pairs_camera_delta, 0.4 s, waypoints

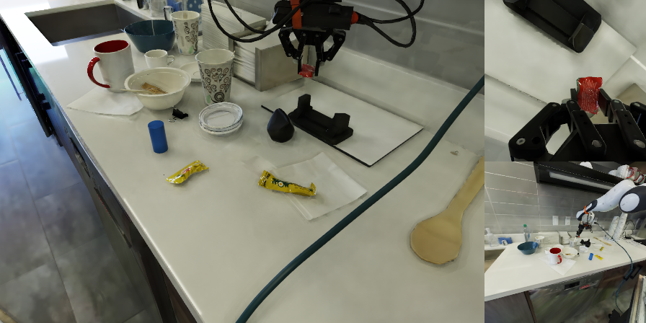R 150 -209 731, 8 65 75, -95 -17 25, 31. Camera 387, -1 -78 -63

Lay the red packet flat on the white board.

position x=+9 y=+26 z=+45 rotation rx=-0.2 ry=+1.5 rz=+2.8 grip=-31
